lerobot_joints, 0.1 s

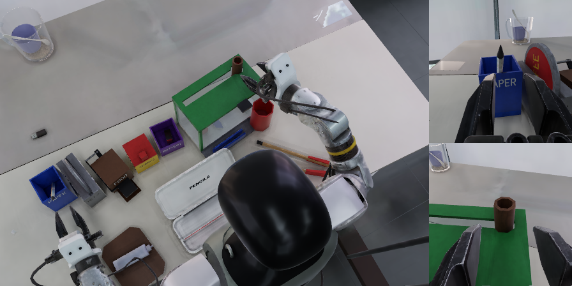R joints -13 -36 -20 -34 42 59 4, 345 -196 170, 92 22 -32, 23 -97 0, 45. L joints 17 25 20 -4 -29 -13 -19, 275 299 107, 100 1 4, 1 -100 -5, 24. Camera -51 124 968, 34 -19 -92, -49 -87 0
{"right_j1.pos": -13.2, "right_j2.pos": -36.3, "right_j3.pos": -19.9, "right_j4.pos": -34.1, "right_j5.pos": 41.8, "right_j6.pos": 59.2, "right_j7.pos": 4.2, "right_grip.pos": 55, "left_j1.pos": 17.0, "left_j2.pos": 25.3, "left_j3.pos": 19.6, "left_j4.pos": -4.5, "left_j5.pos": -28.6, "left_j6.pos": -13.3, "left_j7.pos": -19.1, "left_grip.pos": 29}

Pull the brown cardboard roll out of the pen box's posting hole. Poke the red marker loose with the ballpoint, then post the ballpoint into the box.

{"right_j1.pos": -13.2, "right_j2.pos": -36.3, "right_j3.pos": -19.9, "right_j4.pos": -34.1, "right_j5.pos": 41.8, "right_j6.pos": 59.2, "right_j7.pos": 4.2, "right_grip.pos": 54, "left_j1.pos": 12.2, "left_j2.pos": 23.4, "left_j3.pos": 21.1, "left_j4.pos": 8.2, "left_j5.pos": -27.8, "left_j6.pos": -25.4, "left_j7.pos": -25.9, "left_grip.pos": 30}
